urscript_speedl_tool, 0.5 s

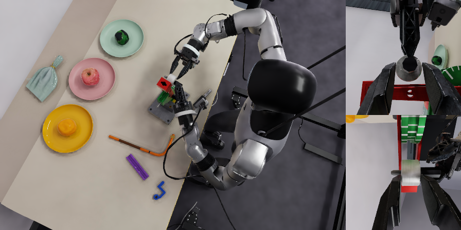R 9 784 387, -54 20 -82, 83 1 -55, 24. L 18 788 346, -21 -14 97, 9 98 16, 33. Camera 972, 0 96 30, 100 0 0

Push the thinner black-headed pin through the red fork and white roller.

speedl(in_tool([0.000, 0.000, 0.000, 0.00, 0.00, 0.00]), a=5) # right
rq_move(255) # right
speedl(in_tool([-0.001, 0.000, -0.001, 0.00, -0.01, 0.00]), a=5) # left
rq_move(255) # left
